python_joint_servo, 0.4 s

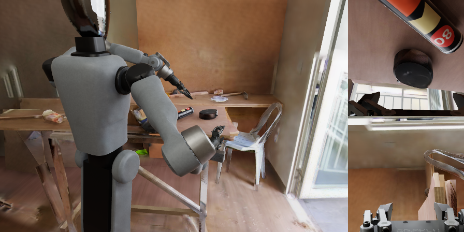R joints -131 40 43 119 141 18 -36, 364 -425 92, 100 -10 0, 0 0 -100, 59. L joints 140 67 -95 -92 67 -26 8, 563 -163 184, 36 -62 -70, 86 51 -1, 101. Camera -651 -678 572, 83 43 -36, 46 -89 -1
right.servo_j([-2.293, 0.701, 0.756, 2.081, 2.461, 0.308, -0.636])
right.gripper.move(0.059)
left.servo_j([2.439, 1.175, -1.667, -1.613, 1.176, -0.462, 0.144])
left.gripper.move(0.101)

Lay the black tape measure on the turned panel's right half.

finish()
